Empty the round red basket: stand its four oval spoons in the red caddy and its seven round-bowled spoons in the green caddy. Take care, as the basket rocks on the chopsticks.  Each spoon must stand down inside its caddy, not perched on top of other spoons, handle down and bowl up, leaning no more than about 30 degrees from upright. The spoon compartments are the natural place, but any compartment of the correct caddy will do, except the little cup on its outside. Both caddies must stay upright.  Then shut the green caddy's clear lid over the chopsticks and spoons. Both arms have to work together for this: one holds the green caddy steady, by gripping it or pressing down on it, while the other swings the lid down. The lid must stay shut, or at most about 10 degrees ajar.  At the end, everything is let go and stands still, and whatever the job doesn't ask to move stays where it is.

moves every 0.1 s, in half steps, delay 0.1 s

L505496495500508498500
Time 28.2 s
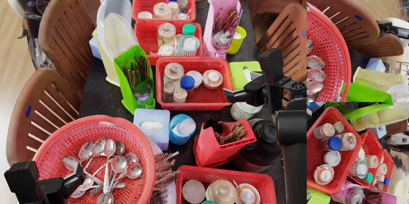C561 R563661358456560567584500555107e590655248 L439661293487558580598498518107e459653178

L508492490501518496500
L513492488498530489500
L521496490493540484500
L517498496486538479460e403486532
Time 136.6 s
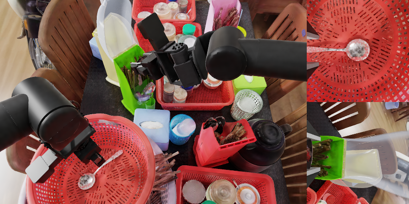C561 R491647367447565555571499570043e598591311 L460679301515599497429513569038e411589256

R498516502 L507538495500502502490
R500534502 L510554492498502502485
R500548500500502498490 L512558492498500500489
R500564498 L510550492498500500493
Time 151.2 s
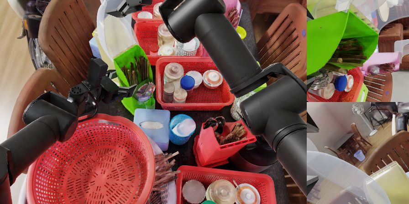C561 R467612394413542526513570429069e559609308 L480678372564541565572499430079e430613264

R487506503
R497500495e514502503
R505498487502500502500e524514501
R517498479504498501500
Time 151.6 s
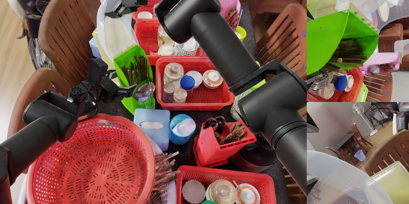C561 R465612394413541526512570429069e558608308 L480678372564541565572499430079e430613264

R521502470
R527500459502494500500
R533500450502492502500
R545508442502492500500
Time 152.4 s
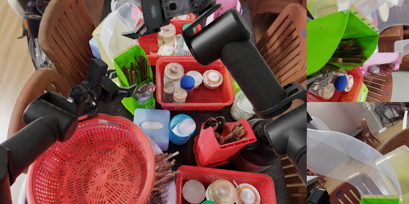C561 R480614373410540518520574436070e578626301 L480678372564541565572499430079e430613264

R563552428513480499500
R559562437517478498500
R554568442519476498500e540534456
R546576451521476498505e525530458
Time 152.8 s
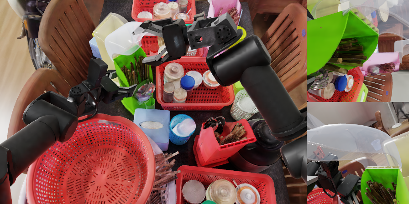C561 R492624358408540507531581450070e589635291 L480678372564541565572499430079e430613264

R542582460522478501505
R535588469526478502500
R532594474527478500500
R523598480527480500500
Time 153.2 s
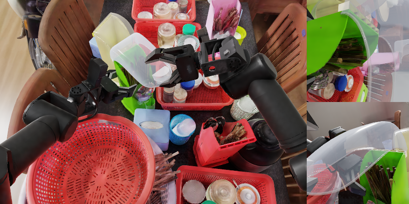C561 R499640350407538499537589473074e593638286 L480678372564541565572499430079e430613264

R517600487527482500500
R507590495524484501500
R502576502524486503500
R496568509523486505500
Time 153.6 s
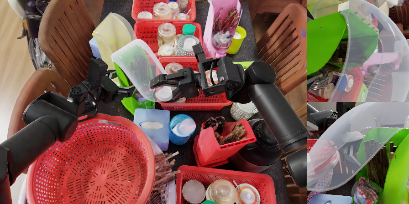C561 R501661347408539494539592498074e591637288 L480678372564541565572499430079e430613264

R493566515523488505500
R490558518524488503500e500474527
R486554517522488503500e503474525
R491550514519490498500
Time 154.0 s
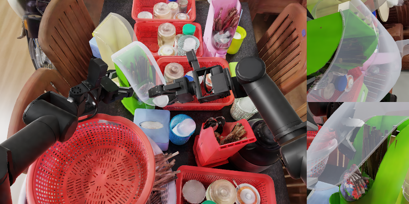C561 R499674349407536492534592517074e588634292 L480678372564541565572499430079e430613264

R489540512515494499500
R492528510510496500500
R492520508508496500500
R501506506
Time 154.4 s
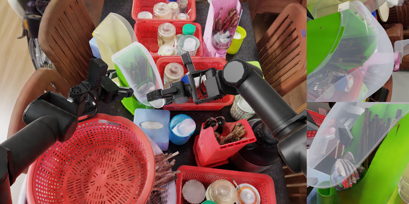C561 R498682352408537491534590527074e586632295 L480678372564541565572499430079e430613264

R507496504
R518492504
R522488503
R526488504
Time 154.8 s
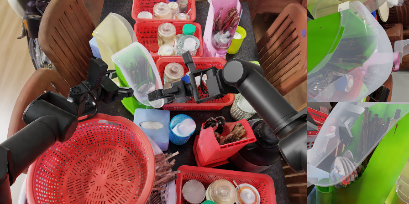C561 R500682353408538491534590529074e587631296 L480678372564541565572499430079e430613264

R526488504
R528486502
R530484503
R536484504
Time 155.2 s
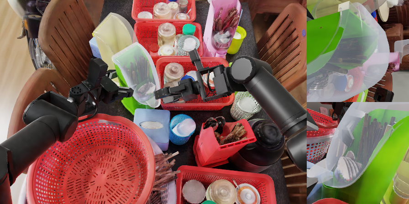C561 R504680353408537491534590529074e590630295 L480678372564541565572499430079e430613264

R540482505
R526490504
R508496502
hold
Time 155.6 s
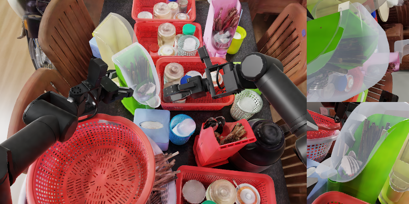C561 R511677354408538492534590529074e595629295 L480678372564541565572499430079e430613264

hold
R502492498 L500500500500500500514
R506484499 L500500500500500500511
R516470503 L500500498500500500508
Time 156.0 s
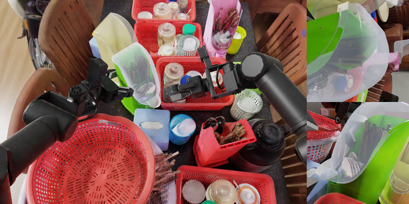C561 R511676353408537491533590529074e595629295 L480678372564541565572499430085e430613264

R521460505 L501506494
R525448506 L496502491
R528444504 L490498488
R530442504 L482492482
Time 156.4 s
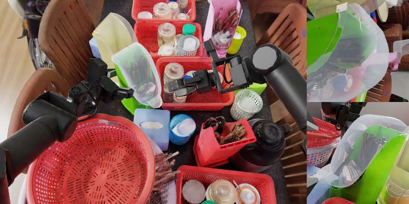C561 R515669354408537491533590528074e598627295 L480678372564541565572499430089e429613264

R530442504 L478488479
R527446506e534470505 L470482471
R523450507e536466506 L467474464
R520472504 L458460458
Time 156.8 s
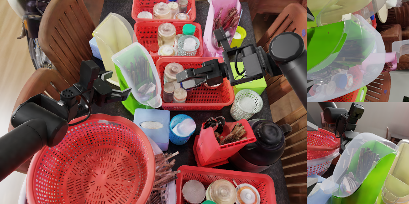C561 R521656354407536491533590528074e604623295 L475674367564541565572499430089e421609259

R512480503 L455446453
R506490501 L455434455
R503494503e516482501 L460428458
Re518482502 L470436469e457472452
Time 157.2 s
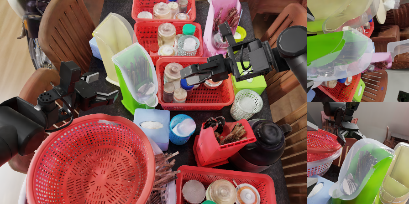C561 R522652355407537491533590528074e607620296 L466663358564541565572499430089e409601251

R504504501 L480446479e470482461
L492468490
L499490496
hold
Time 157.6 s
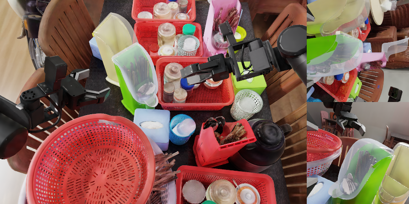C561 R523652355408537492534590529074e608618296 L462654355564541565572499430089e403596244

hold
hold
hold
hold
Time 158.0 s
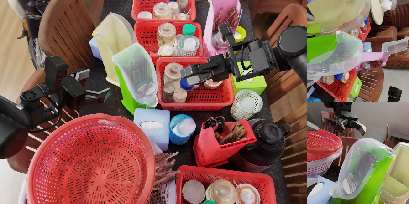C561 R523653355408537491534590529074e608618296 L463654354564541565572499430089e403596244

hold
hold
hold
hold
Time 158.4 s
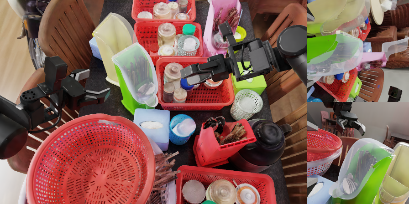C561 R523653355408537491534590529074e608618296 L463655354564541565572499430089e403596244

hold
hold
hold
hold
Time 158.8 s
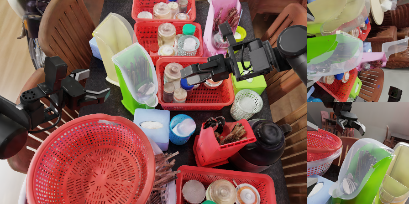C561 R523653355408537491534590529074e608618296 L463655354564541565572499430089e403596244

hold
hold
hold
hold
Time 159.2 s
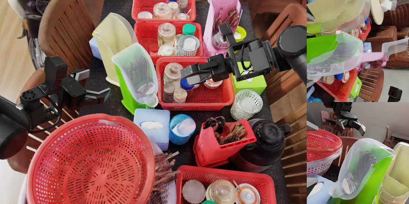C561 R523653355408537491534590529074e608618296 L463655354564541565572499430089e403596244

done
